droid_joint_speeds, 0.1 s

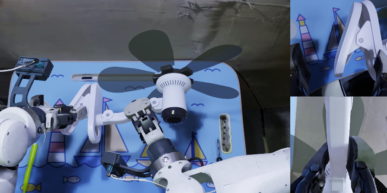R joints -37 -64 -19 -110 -118 5 77, 413 24 223, 92 27 -29, 25 19 95, 24. L joints 84 -64 -78 -112 43 6 -77, 431 178 236, 42 -40 -82, -32 -91 28, 93. Camera 130 51 1148, 31 -5 -95, -16 -99 0

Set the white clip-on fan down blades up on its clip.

[0.06, 0.14, -0.41, 0.19, -0.66, 0.05, -0.11, 1.00, -0.17, 0.19, 0.31, 0.14, -0.34, 0.14, 0.13, 0.26]
